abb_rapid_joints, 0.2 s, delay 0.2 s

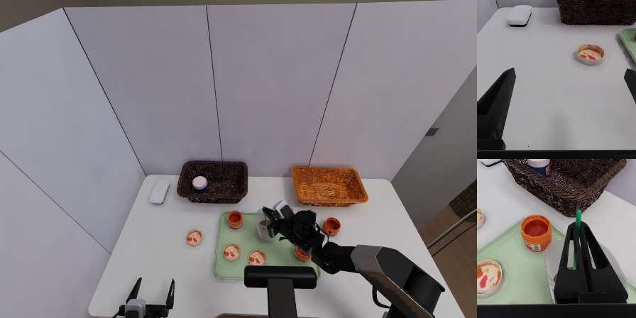R joints 45 103 -48 -43 -4 -5, 350 -3 176, 73 64 -24, 67 -74 7, 3. L joints 1 1 -1 2 1 0, 127 332 118, 100 0 -9, 1 -100 1, 97. Camera -76 57 858, 70 4 -71, 4 -100 -2
T_ROB_R: MoveAbsJ [44.8,102.9,-48.5,-42.8,-4.0,-5.3], vmax, fine, tool0;
T_ROB_R: g_MoveTo 2.8;
T_ROB_L: MoveAbsJ [0.7,0.7,-1.2,1.7,0.6,0.0], vmax, fine, tool0;
T_ROB_L: g_MoveTo 96.8;

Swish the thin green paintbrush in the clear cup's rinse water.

T_ROB_R: MoveAbsJ [42.6,102.0,-43.6,-50.2,-1.3,-1.7], vmax, fine, tool0;
T_ROB_R: g_MoveTo 0.0;
